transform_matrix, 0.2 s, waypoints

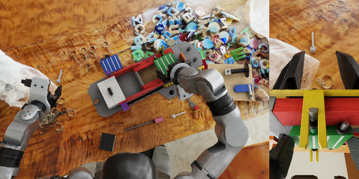R 369 -103 106, 49 27 -83, -48 88 1, 68. L 300 274 80, 75 -11 -65, -20 -98 -5, 42. Camera 117 -2 846, 23 1 -97, 4 -100 0
right matrix: -0.732 -0.476 0.488 0.369 -0.391 0.879 0.272 -0.103 -0.558 0.009 -0.830 0.106; gripper: 0.068
left matrix: 0.629 -0.195 0.752 0.300 -0.166 -0.979 -0.115 0.274 0.759 -0.053 -0.649 0.080; gripper: 0.042

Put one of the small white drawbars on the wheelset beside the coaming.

right matrix: -0.730 -0.472 0.494 0.369 -0.385 0.882 0.274 -0.103 -0.564 0.010 -0.825 0.106; gripper: 0.028
left matrix: 0.647 -0.151 0.747 0.304 -0.116 -0.988 -0.100 0.289 0.753 -0.022 -0.657 0.063
